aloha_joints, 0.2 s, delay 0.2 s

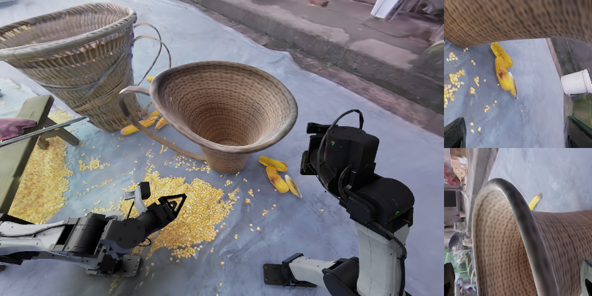R joints 27 76 129 -78 28 96, 266 -301 523, 93 -4 -38, -38 -10 -92, 90. L joints -89 62 72 -40 -49 -87, 134 67 368, 76 -55 -33, -2 -54 84, 70. Camera -86 -66 900, 63 1 -77, 5 -100 2
[-1.547, 1.082, 1.253, -0.704, -0.855, -1.517, 0.71, 0.477, 1.333, 2.257, -1.365, 0.482, 1.670, 0.91]

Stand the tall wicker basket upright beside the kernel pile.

[-1.547, 1.082, 1.253, -0.704, -0.855, -1.517, 0.71, 0.456, 1.284, 2.161, -1.384, 0.496, 1.528, 0.91]
